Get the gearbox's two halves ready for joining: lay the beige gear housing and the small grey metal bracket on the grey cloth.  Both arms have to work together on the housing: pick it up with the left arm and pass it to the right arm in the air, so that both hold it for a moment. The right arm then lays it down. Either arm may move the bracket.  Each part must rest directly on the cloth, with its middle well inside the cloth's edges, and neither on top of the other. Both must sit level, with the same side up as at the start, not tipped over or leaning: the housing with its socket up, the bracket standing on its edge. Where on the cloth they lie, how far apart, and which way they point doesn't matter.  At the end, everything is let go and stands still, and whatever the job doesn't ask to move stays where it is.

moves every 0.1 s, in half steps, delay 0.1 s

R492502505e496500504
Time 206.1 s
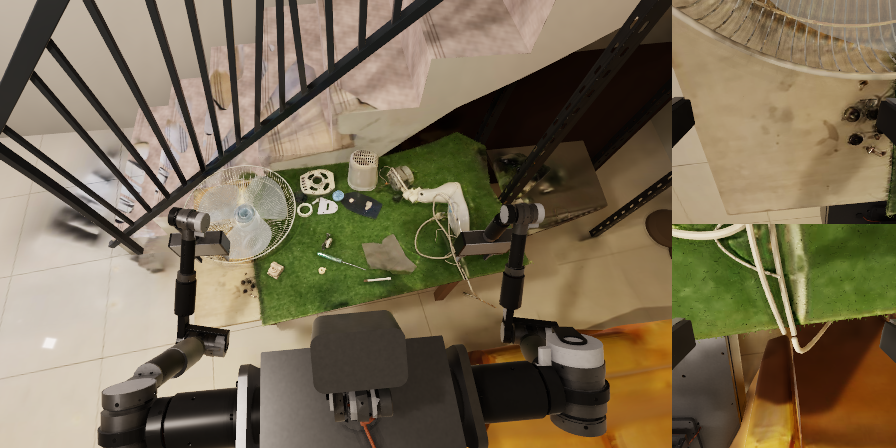C563 R601777359501600499600500506082e615764298 L391776359501600500600499505083e388759292

R467506515500502504500e481500510 L494504496
R435512531499506506500e464498521 L495504494
R404516544499510508500e447494530 L496502496
R373516551499510508500e432488540 L496502498
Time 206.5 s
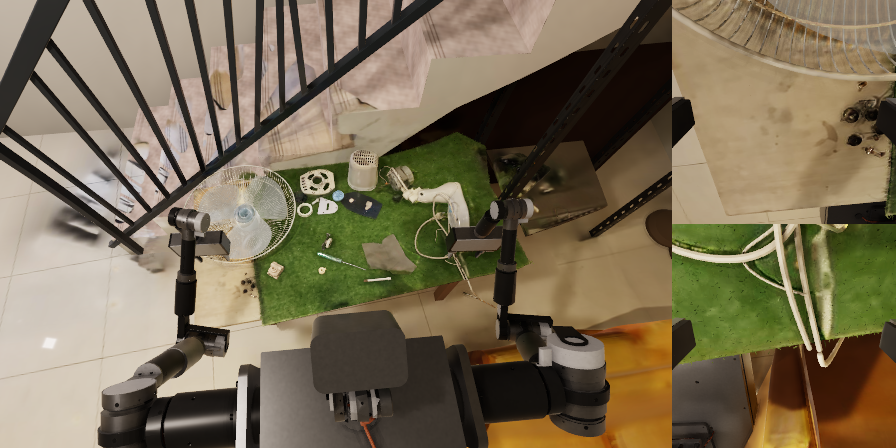C563 R590780365498600498600502500082e609762302 L391776359501600500600499505083e388759292

R349514555497510508500e420482545 L496502498
R329510556497512506500e409474550
R313506550500514504500e403468550
R306502540502514500500e402460548
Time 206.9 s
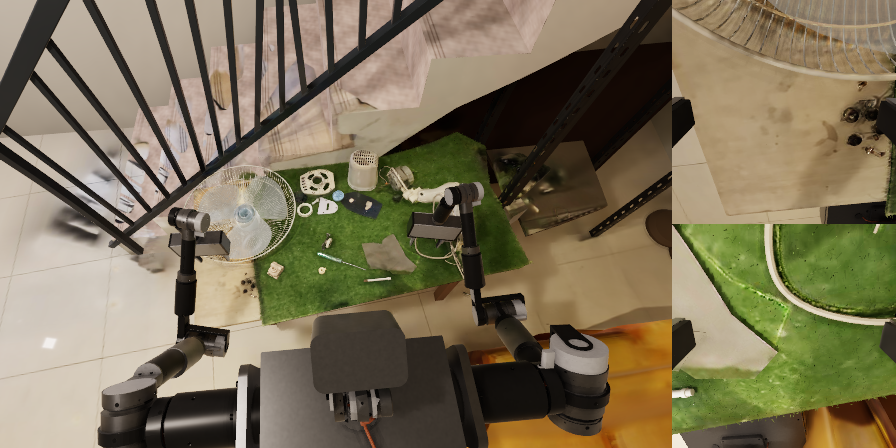C563 R556783377494600498599505488082e592757312 L391776359501600500600499505083e388759292

R307498530504514498500e400454542
R311496522506514495500e400448540
R322492513511516493500e405444534
R341492506513516493500e412444525
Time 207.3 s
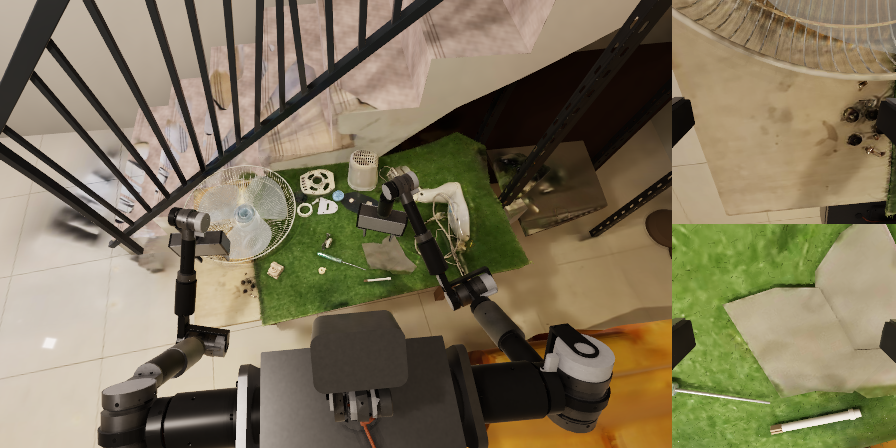C563 R517784383499600503597502474082e572747321 L391776359501600500600499505083e388759292

R359492502515516491500e416444519
R386490500515516491500e427448514
R404492500515512493500e437452509
R424492499514510495500e449462504
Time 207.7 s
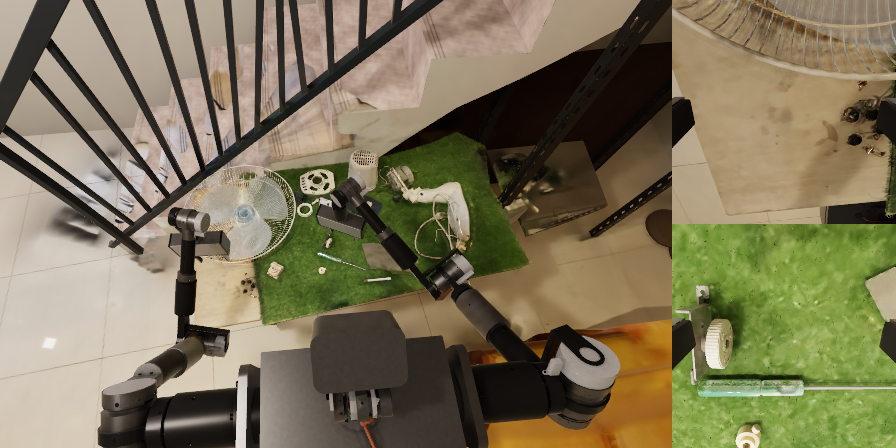C563 R493783385507599514592499461082e558737325 L391776359501600500600499505083e388759292

R446492499510508497500e462472501
R466494497506504499500e476482500
R480496494e490494497
R490498495
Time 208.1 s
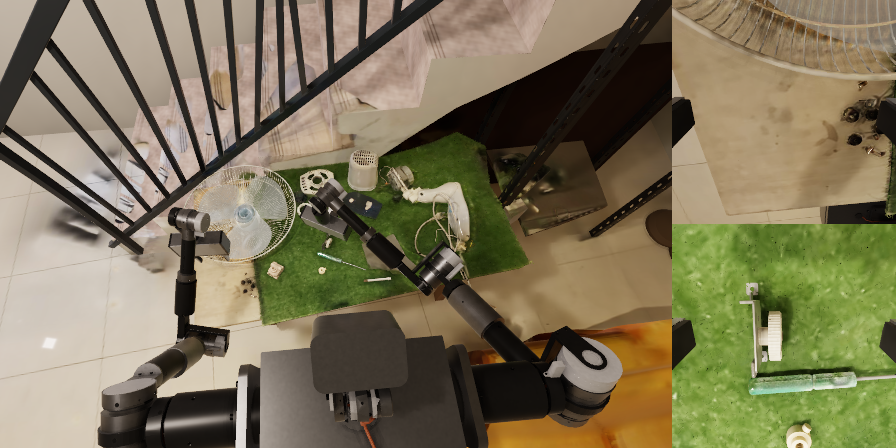C563 R487782385510598519590499457082e552732325 L391776359501600500600499505083e388759292

R492498495
R493498493
R492498495
R496500498
hold
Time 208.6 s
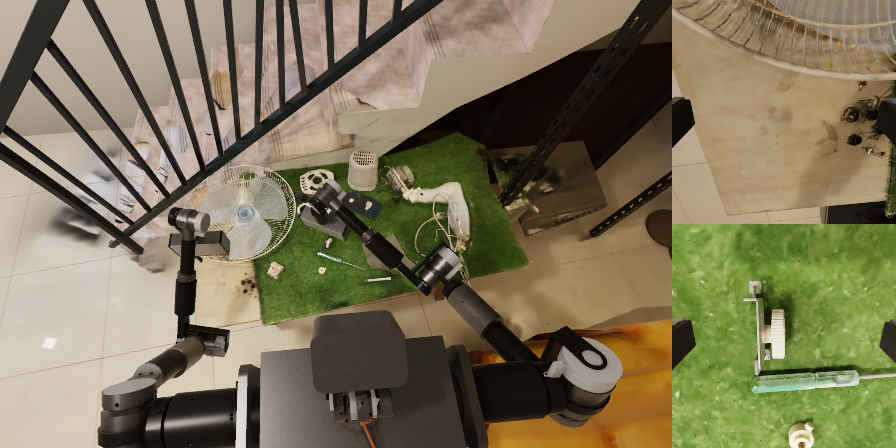C563 R486782385510598519590499457082e552732325 L391776359501600500600499505083e388759292

hold
R494510497506500497494
R490522499512500495494
R488526497515498493487
R494520497510500495487
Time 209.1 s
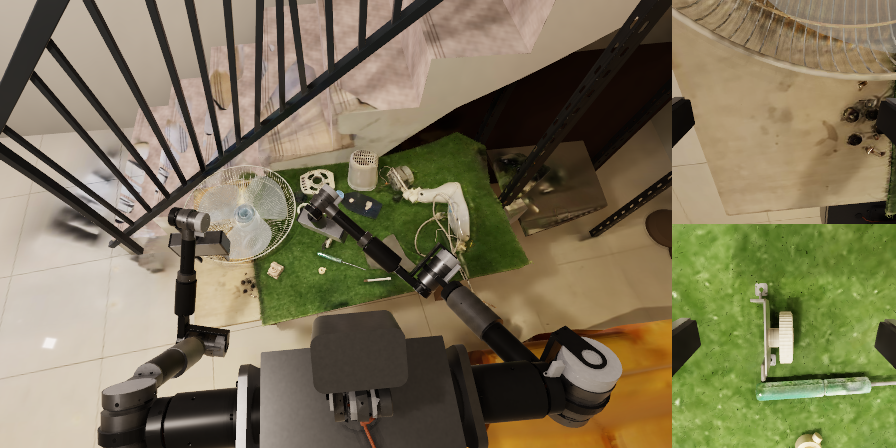C563 R485785386513595527591500458070e551734323 L391776359501600500600499505083e388759292

R494520496508500497487
R494524497508500495487
R494528497508500495487
R496518498506500497489
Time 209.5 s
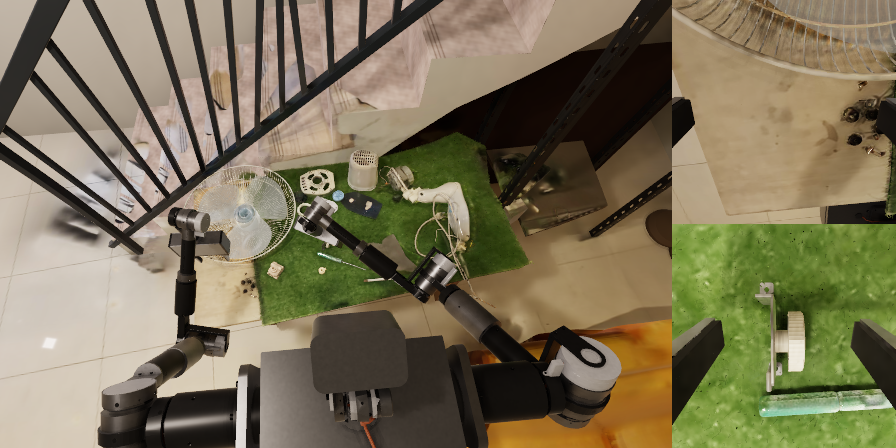C563 R483790385516593533591500458051e550735321 L391776359501600500600499505083e388759292

R498520496502500498490
R500526498500500500494
R500526498
R502522500
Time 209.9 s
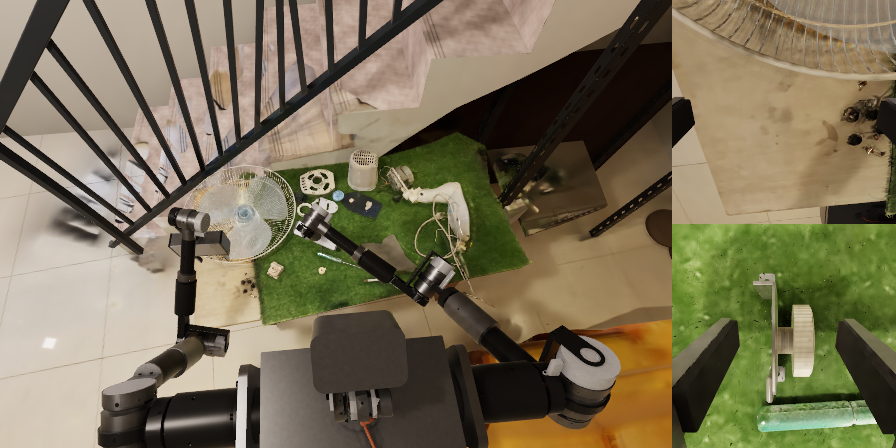C563 R483794385516593534591500458042e549737319 L391776359501600500600499505083e388759292

R502518500
R500510500500500500494
R500504500500500500494
R500502498500500500487e505498508
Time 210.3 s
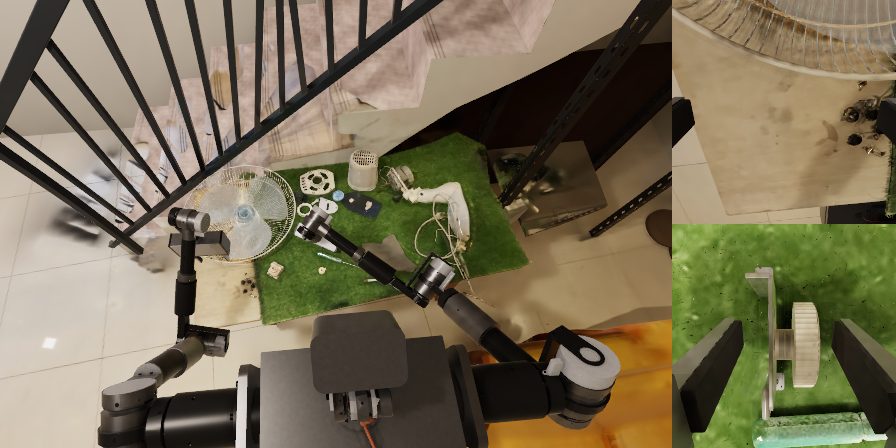C563 R483797385516593534591500458037e549737319 L391776359501600500600499505083e388759292

R500500500500500500487e505498508
R500498502500500500487
R500500500500500500487
R500502498500500500488
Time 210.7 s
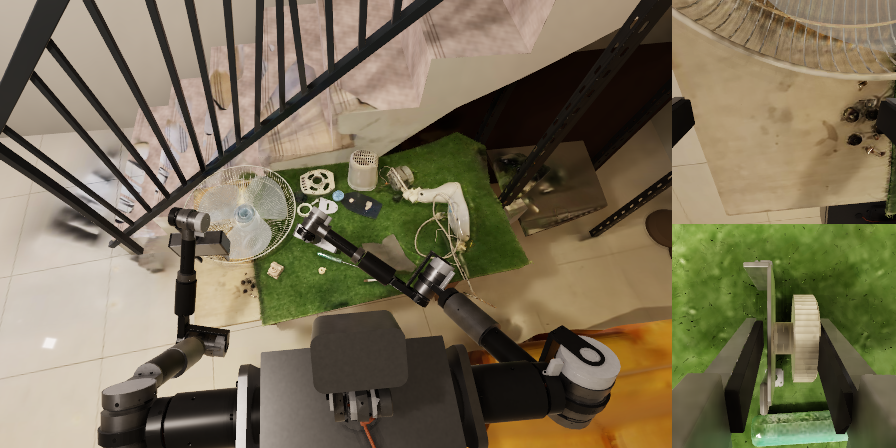C563 R483797384516593534591499458021e550737319 L391776359501600500600499505083e388759292

R500500500500500500494
R500500500500500500494
R502484498500500500494
R502464500500498500504
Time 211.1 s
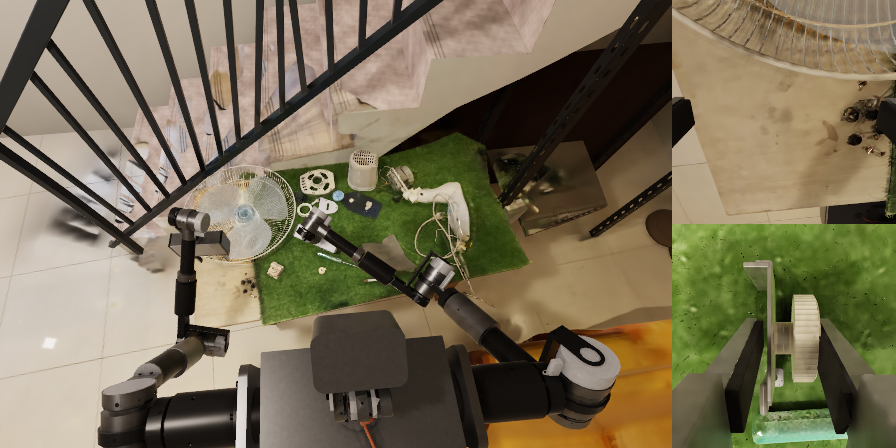C563 R483796384517593534591499458021e551738320 L391776359501600500600499505083e388759292

R520458498500484500500
R539460491500472500500
R547466490502470502500
R551472490502470500500
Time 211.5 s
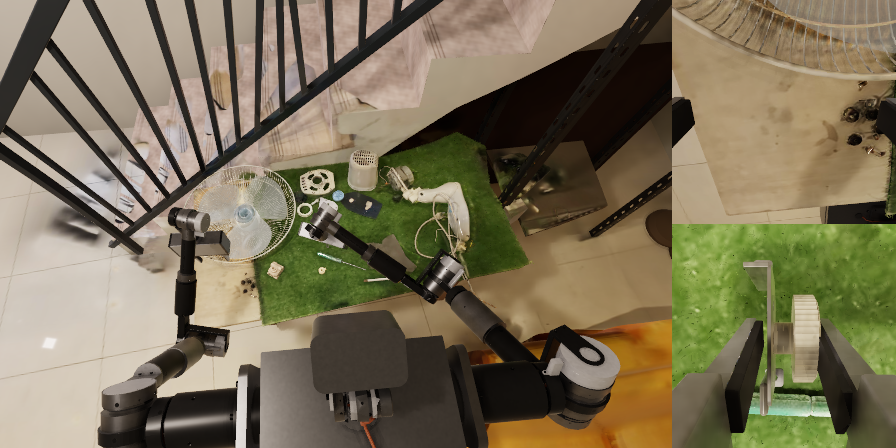C563 R489787383510593537597500474021e560741322 L391776359501600500600499505083e388759292

R551472490500470500500
R549470490500470500500
R551470490500470500500
R551470488500468500500
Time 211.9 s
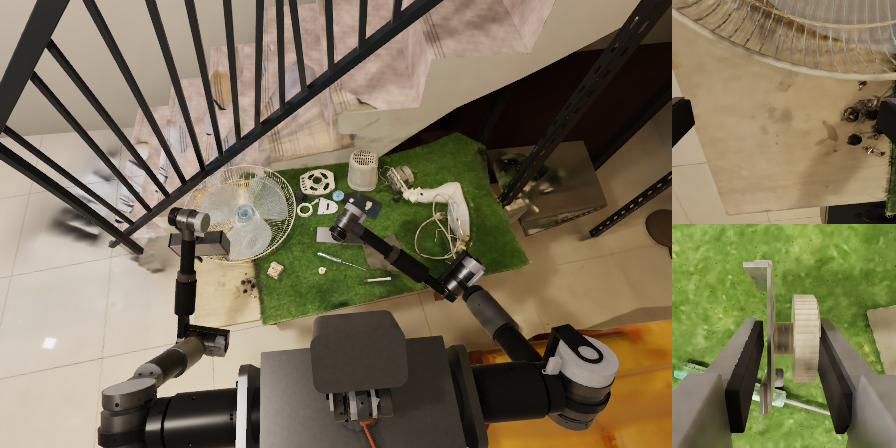C563 R499780380501593538600499498021e574745325 L391776359501600500600499505083e388759292

R530484497502484500500
R510496501
hold
hold
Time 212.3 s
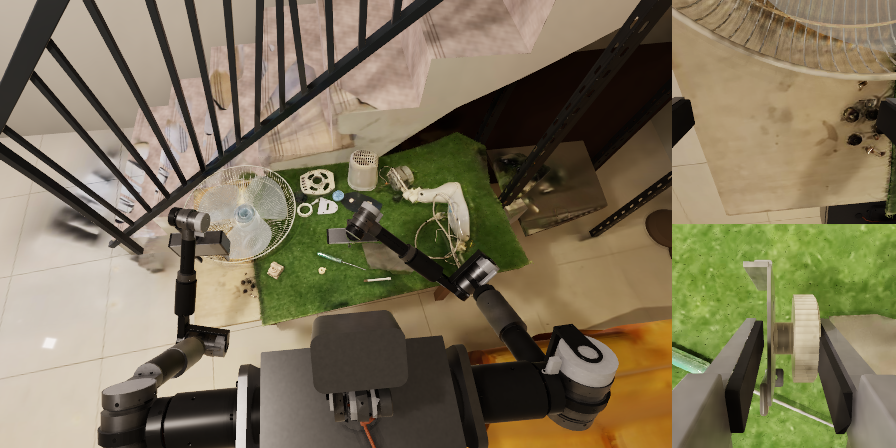C563 R504778380499592538600499505021e584749323 L391776359501600500600499505083e388759292

hold
R529514492498498502500e524520482
R594542476498496502500e576564438
R650562461500496500500e613586401
R634552461e598566408
R566524480e544528456
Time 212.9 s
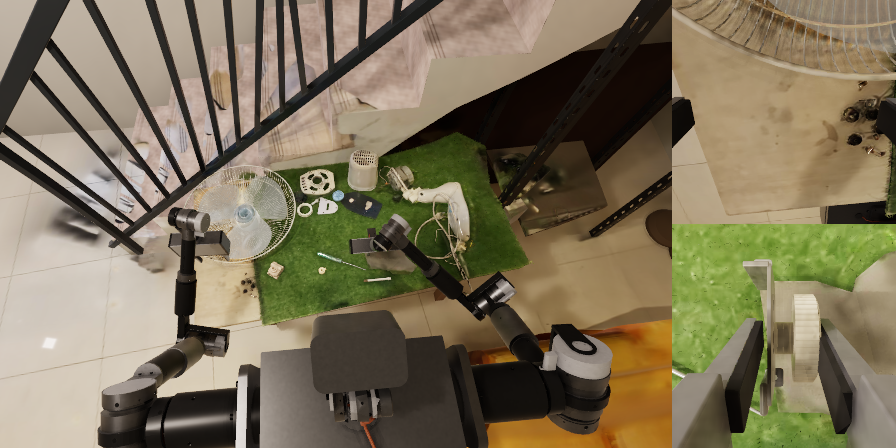C563 R527788372497593537600500508021e595758313 L391776359501600500600499505083e388759292

R514506495
hold
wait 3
L524502504498508500500e508500505
L581508511496526500500e525496516
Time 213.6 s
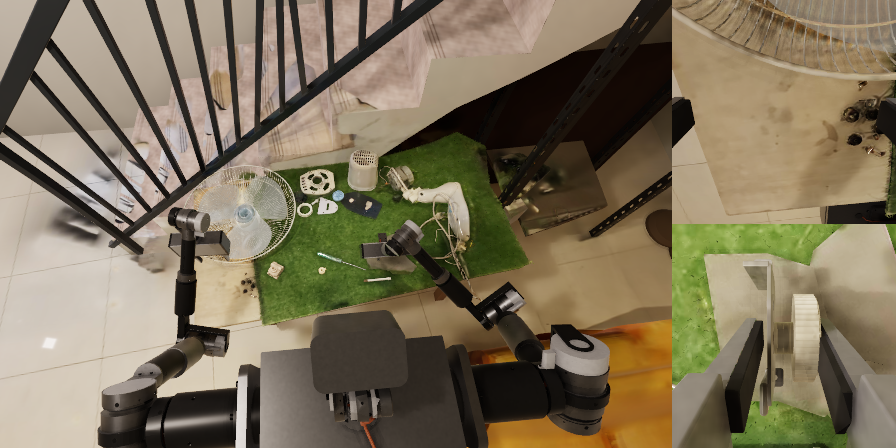C563 R529789372497593537600500508021e600761308 L392777359500600499600500503083e390758293

L645512512494546499500e546492528
L684510506492560499500e559488537
L687506494492562501500e563484538
L656502483494552503500e556484531
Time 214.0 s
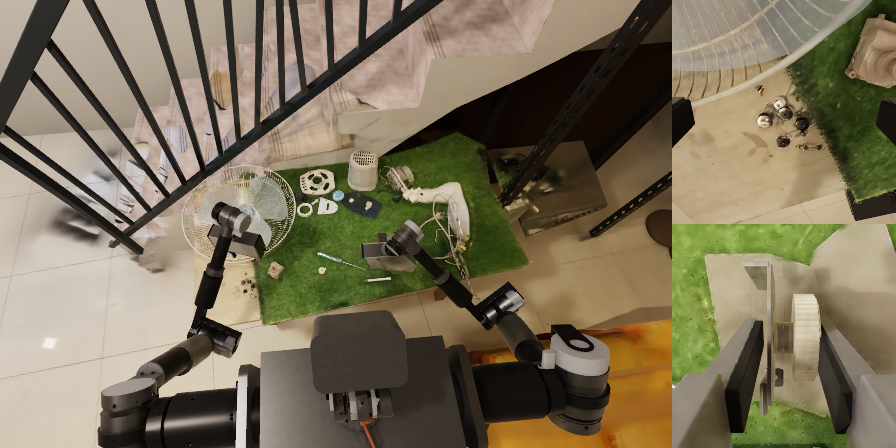C563 R529789372497593537600500508021e600761308 L427779360499600494593499464083e398757298

L600500484498534504500e536490519
L539500493500512502500e513496507
L506500501
hold
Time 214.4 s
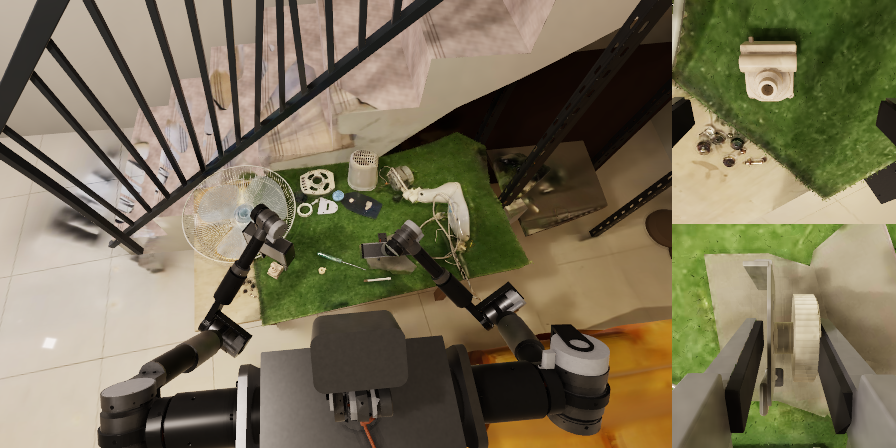C563 R529789372497593537600500508021e600761308 L440779358496600493587499450083e403756300

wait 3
R500508500 L494510497511500493494
R500516500 L490520495521500488494
R500518500 L487526489519500490500
R498518502 L487526489519500490492
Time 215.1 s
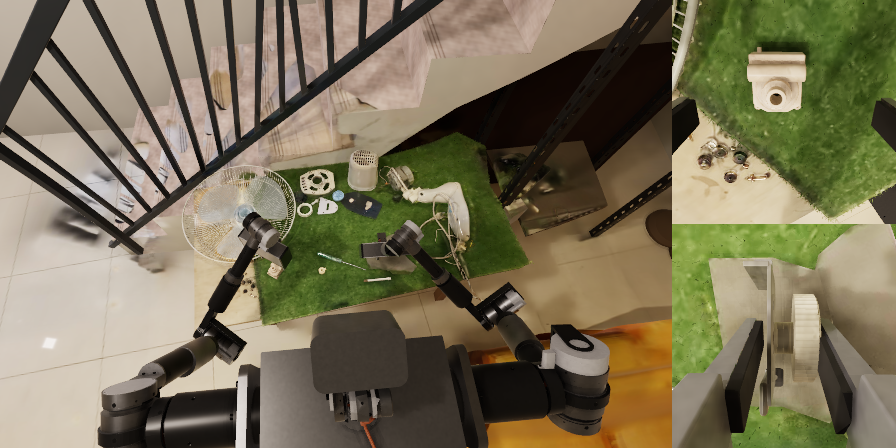C563 R528790373496593538600501508021e600762308 L438782358503600504587499451078e398760294

R498518502 L487524491521500488494
R500516500 L485524491519502488500
R500510500 L489528491513500493494
R500508500 L493530491508500497494
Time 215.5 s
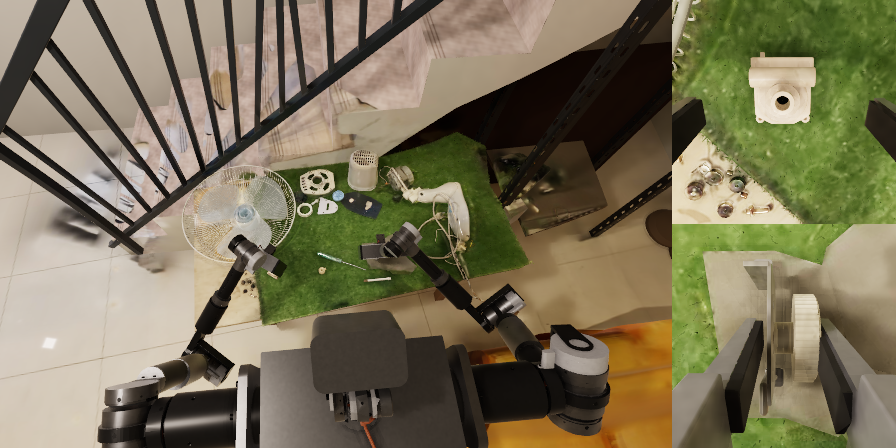C563 R527793373496593537600501508021e600762307 L436787357511598519587499450069e391765282

R500506500 L497530494508500495500
R500504500 L494524496506500497500
R502502500 L496524496502500500494
R502502500 L498528498500500500494e508508481
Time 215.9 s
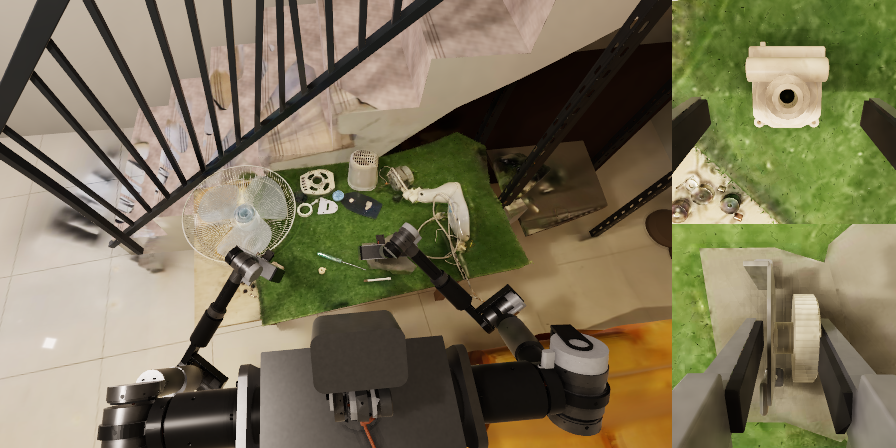C563 R527794373496593537600501508021e601762306 L435792356514596524587500451065e388768274

R500504500 L500530498e508508481
L500524498
R500504500 L500522500500500500495
R500504500 L500522500500500500495
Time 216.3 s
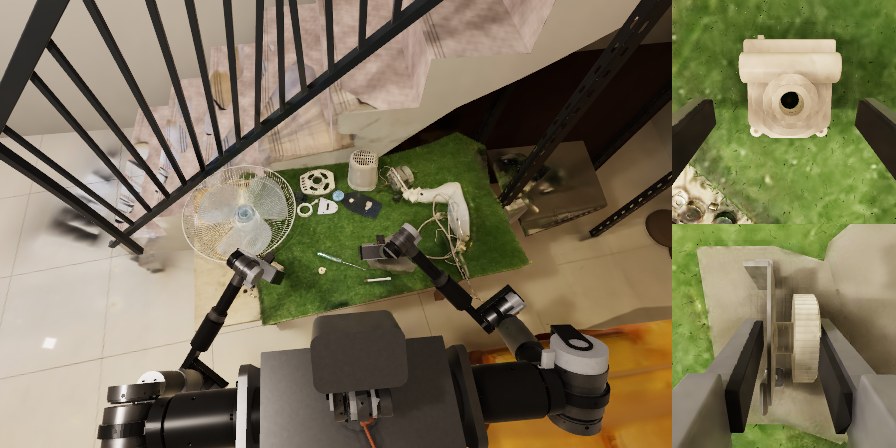C563 R527794373496593538600501508021e601762306 L436797357514596524587499450061e388769271

R500502500500500498524 L500514498498500500487
R502502500500500498524 L498504498498500500487
R500502500500500500507 L500500500500500500487
L500500500500500500487
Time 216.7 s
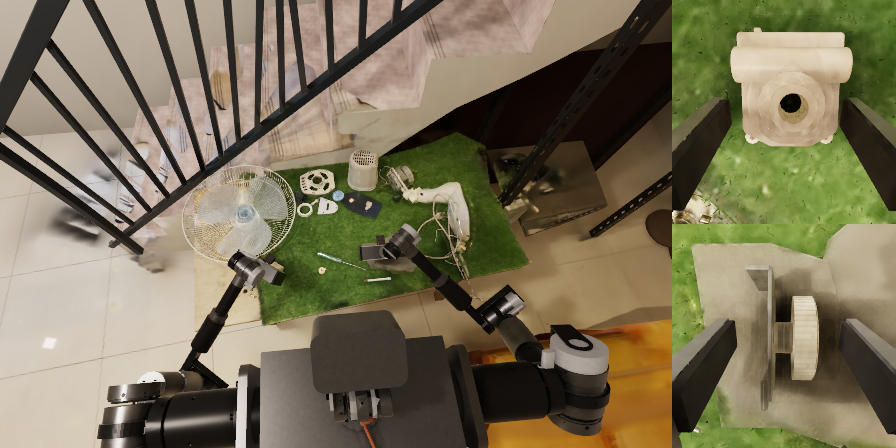C563 R528795373497593538600500508044e601762306 L436798356514596523587499451043e388769270

L500500500500500500487
L500500500500500500487
L500500500500500500487
L500500500500500500494
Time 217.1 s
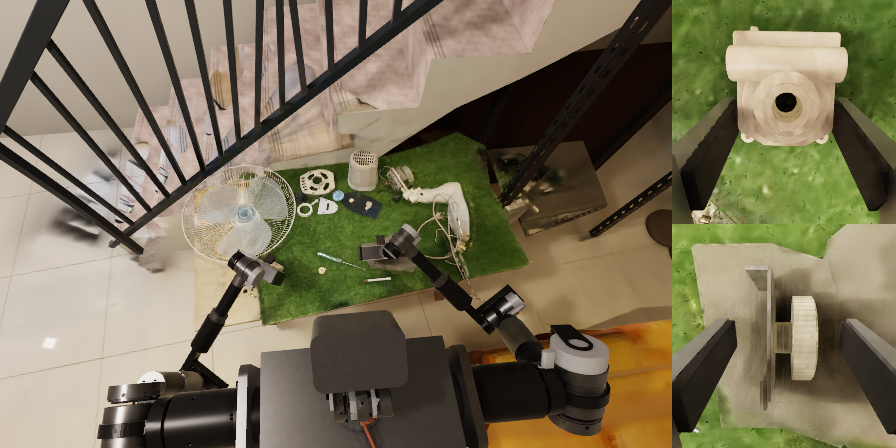C563 R528795373497593538600500508044e601762306 L436798356514596523587499451039e388769270

L500500500500500500494
R500498500 L502488500500502500494
R500496500 L502476500500502500504
R500494500 L502472502
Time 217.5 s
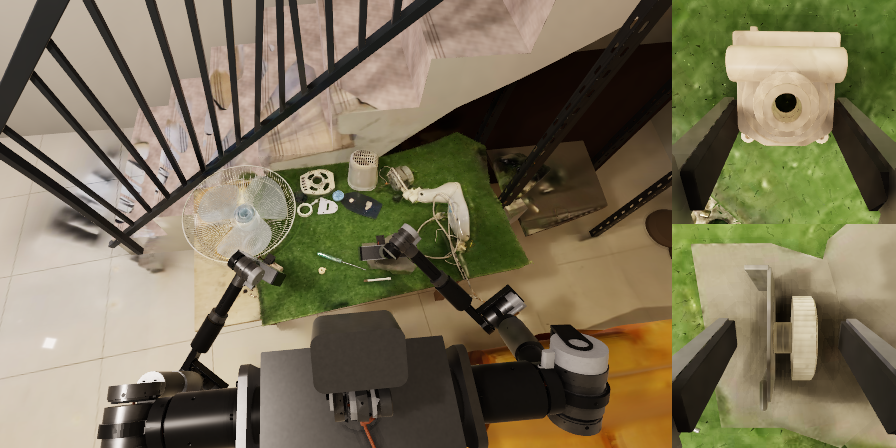C563 R528795373497593538600500508044e601762306 L435797356513597522587499450039e388769271

R500496500 L502480502
R500494500 L512484505502510500500
R500492500 L520482506500520500500
R500492500 L520482506500520500500e510494523
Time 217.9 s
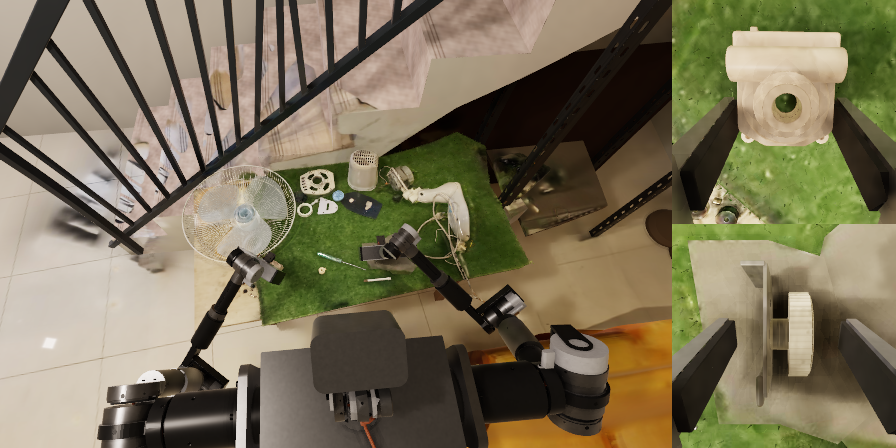C563 R528795373498593537600499508044e601762306 L437793356516596521583499444039e389768274

R500494500 L516484505500514500500e513496515
R500494500 L518486506500516500500
R500492500 L522484506502520500500
R500490500 L522482506502520500500
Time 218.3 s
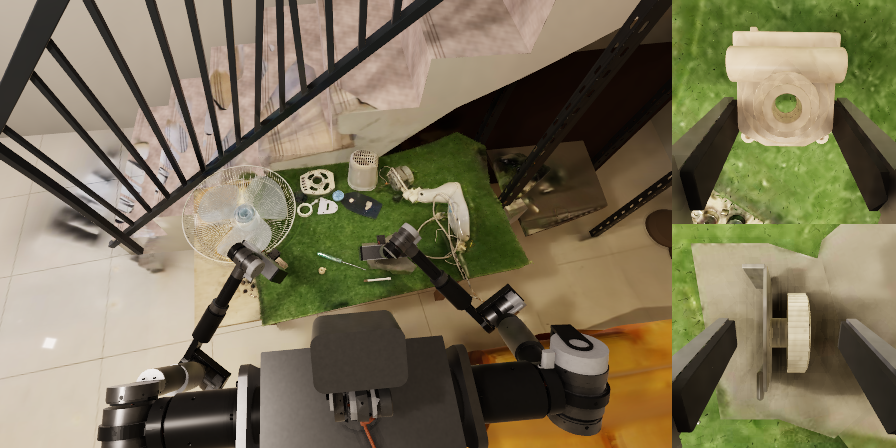C563 R528793373498593537600499508044e600762307 L441789357518596520574500433040e390766279

R498494500 L516488505500514500500
R498494500 L515488507500514500500
R500492500 L520484506500520500500
R500492500 L522482506500522500500
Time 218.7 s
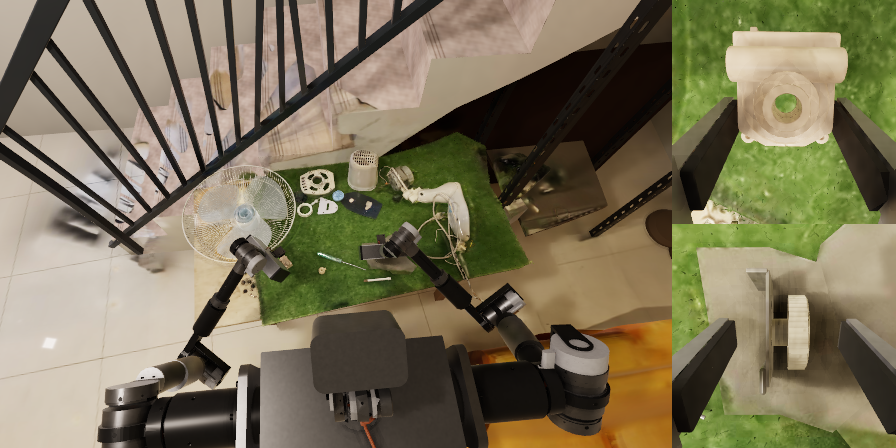C563 R528792372498593537600499508044e600762307 L445787358521596517565500424040e390764283

R500494500 L516486505500514500500
R500492500 L515486507500514500500
R500492500 L522484506500520500500
R498492500 L522484506502520500500
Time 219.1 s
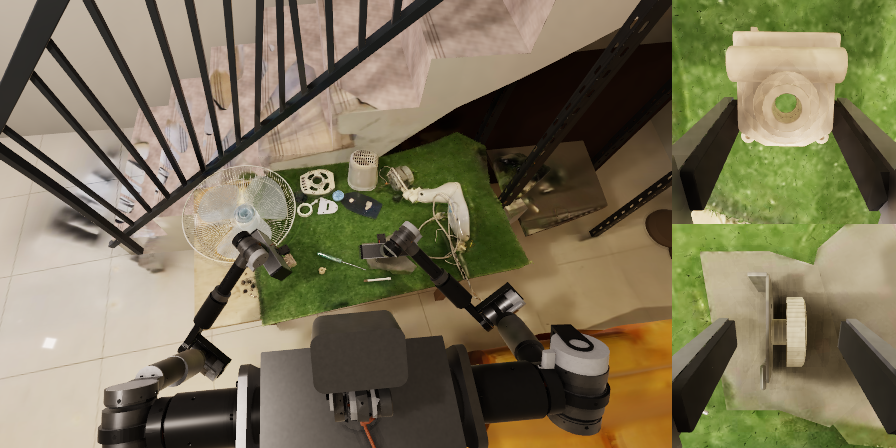C563 R528791372498593537600499508044e600761308 L449784359523596514554500416040e390762288

R500494500 L516488505500514500500
R500492500 L516486505500516500500e513492517
R500492500 L520484506500520500500e514490521
R498492502 L524482506500520500500
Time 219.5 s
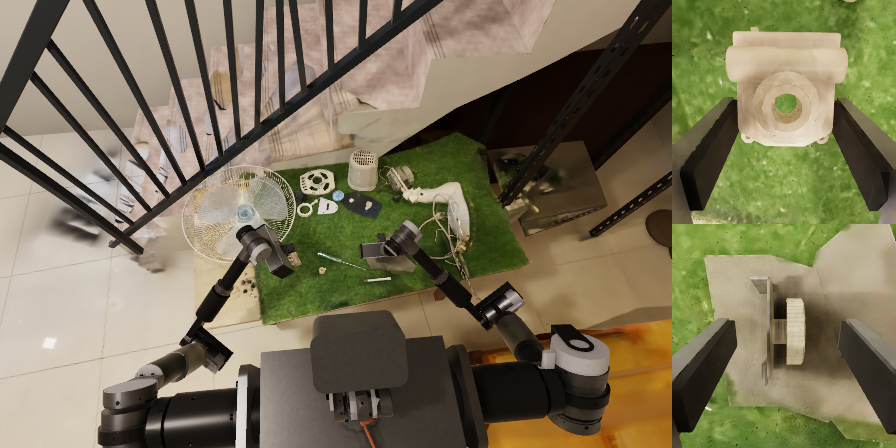C563 R528789372498593537600499508044e600761309 L453781360524596511542500409040e392759293

R498492502 L518486506500514500500
R500492500 L516488505502514500500
R500492500 L520486506500520500500
R500490500 L522482506500522500500
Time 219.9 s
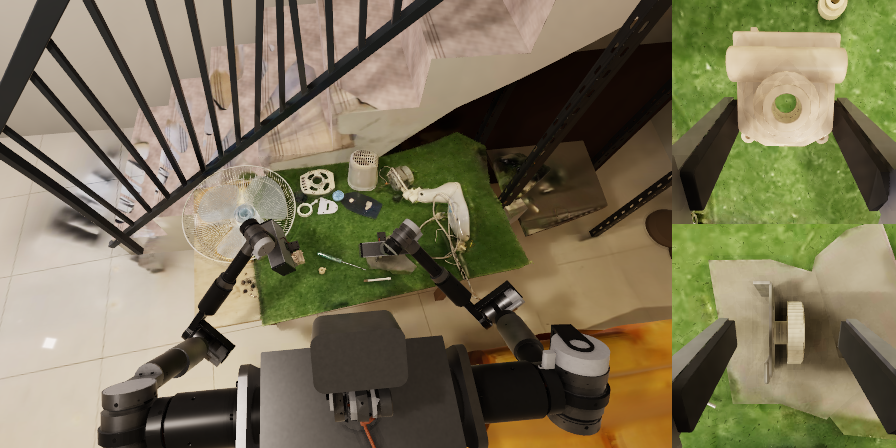C563 R528788373498593537600499508044e599761309 L457778361525596508529500404040e393757298

R500492500 L516486505500514500500
R500492500500498500509 L518486506500514500500
R500490500500498500509 L520484506500520500500
R500490500 L520484506502518500500
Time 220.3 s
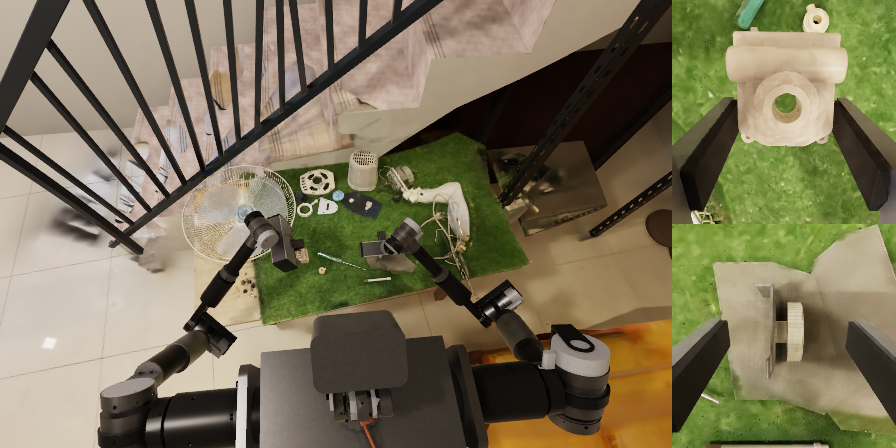C563 R528786373498593537600499508053e599760310 L461775362526596504516500401040e394754303

R500492500 L518488506502514500500
R498492500500500500508 L516488503500514500500
R498492500500500500508 L514488505500514500500
R500492500 L514490505500512500500
